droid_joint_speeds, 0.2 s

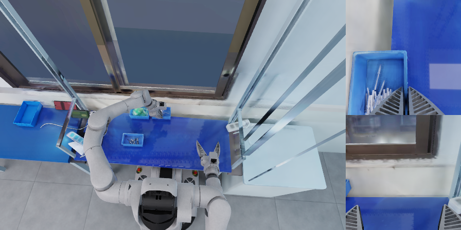R joints -144 4 8 -166 5 -25 7, 349 -255 196, 92 1 -39, 0 -100 -2, 119. L joints -15 33 104 -78 -36 33 -49, 588 53 55, 7 -31 -95, -100 -1 -7, 4. Camera -99 -42 1415, 46 1 -89, 5 -100 1

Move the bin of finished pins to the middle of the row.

[0.00, 0.00, 0.00, 0.00, 0.00, 0.00, 0.00, 0.01, 0.06, -0.04, 0.01, 0.18, 0.05, -0.14, -0.03, 1.00]
